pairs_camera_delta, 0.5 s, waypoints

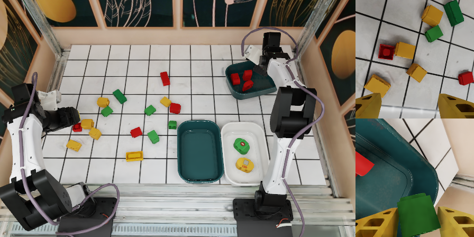R 368 -229 1091, 25 -16 95, 48 -83 -27, 36. L -383 6 908, 15 2 99, 94 -30 -13, 53. Camera 964, -1 -48 -88

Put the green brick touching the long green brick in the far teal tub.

R: position x=+24 y=+1 z=+44 rotation rx=+7.3 ry=+6.3 rz=+6.8 grip=-36 | L: position x=+0 y=+0 z=+0 grip=+1
